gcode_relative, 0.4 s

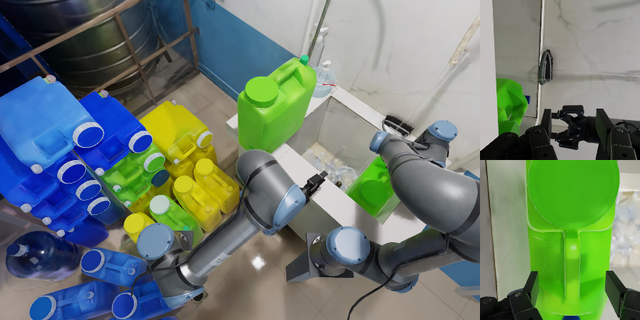R 332 -608 58, 1 0 -100, 68 74 0, 65. L 281 -291 98, 65 -76 0, 7 6 100, 45. Camera -165 23 1082, 46 2 -89, 2 -100 -1

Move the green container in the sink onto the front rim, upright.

T1 G91 G1 X5.6 Y2.5 Z-61.8 A-0.1 B0.4 C0.0 S56.0
T2 G91 G1 X0.0 Y0.0 Z0.0 A0.0 B0.0 C0.0 S45.0
